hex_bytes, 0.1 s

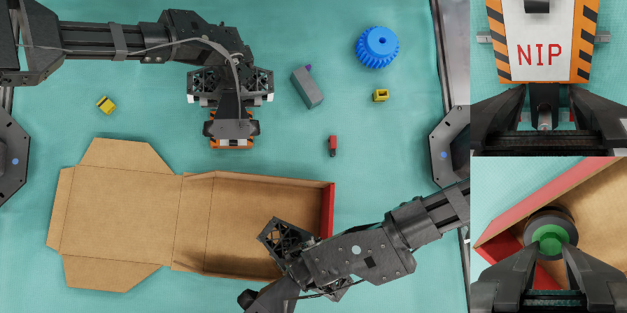R 122 733 -12, 1 100 1, -77 0 63, 23. L 8 769 274, 1 100 -8, -100 1 -2, 43. Camera 786, 2 98 22, 100 -2 0

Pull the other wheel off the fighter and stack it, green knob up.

80080080080080080074481080274B80080080054D
